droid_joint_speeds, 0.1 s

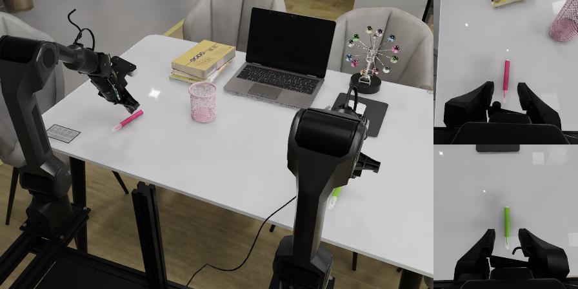R joints -3 84 -46 0 25 4, 326 -301 86, 44 -2 -90, -5 -100 0, 42. L joints 6 97 -55 -1 27 18, 369 332 81, 49 6 -87, -19 -97 -17, 43. Camera -497 -337 789, 71 31 -63, 39 -92 0

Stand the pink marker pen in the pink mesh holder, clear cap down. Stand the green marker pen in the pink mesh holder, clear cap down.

[-0.02, 0.62, -0.73, 0.04, 0.64, -0.03, 0.53, -0.05, 0.56, -0.79, 0.05, 0.71, -0.11, 0.53]
